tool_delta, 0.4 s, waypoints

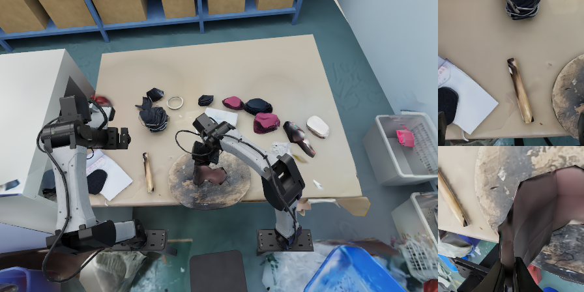R -100 834 380, -48 87 -7, 87 47 -13, 8. L -364 662 388, 1 88 47, 100 0 -1, 98. Camera 977, -2 88 48, 100 2 0

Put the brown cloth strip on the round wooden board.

R498582464532490484492 L500500500
